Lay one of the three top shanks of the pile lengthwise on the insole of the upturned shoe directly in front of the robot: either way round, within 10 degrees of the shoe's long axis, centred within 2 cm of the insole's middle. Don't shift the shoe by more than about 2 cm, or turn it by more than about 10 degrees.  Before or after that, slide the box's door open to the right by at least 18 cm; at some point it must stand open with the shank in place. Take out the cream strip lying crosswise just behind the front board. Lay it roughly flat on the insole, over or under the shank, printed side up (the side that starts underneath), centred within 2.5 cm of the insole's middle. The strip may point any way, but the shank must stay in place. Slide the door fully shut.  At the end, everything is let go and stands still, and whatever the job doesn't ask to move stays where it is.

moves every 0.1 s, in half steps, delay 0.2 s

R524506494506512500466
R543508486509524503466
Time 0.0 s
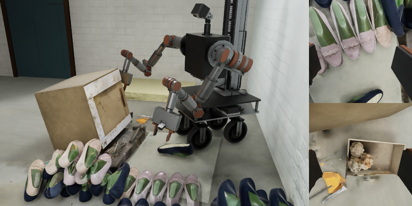C520 R428669791471595491418480554072e485646848 L509672579474596491416482551072e565653630

R580518474516540504486
R609526469522556504500
R610528455519554507500e522524410
R596526452516552510500e524520415
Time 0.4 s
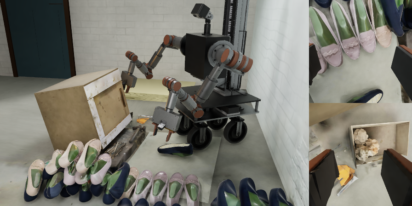C520 R442673790471595510435472571040e489650839 L509672579474596491416482551072e565653630

R566524447504546518500
R541524440494540528500
R517524440487536536500
R498524435481532542500
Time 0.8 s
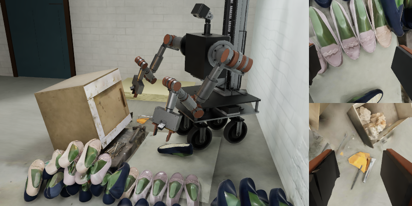C520 R460679780468590530473461588039e497656821 L509672579474596491416482551072e565653630

R483524434474528548500
R474522431473526552500
R469522433474524554500
R468522431472522554500
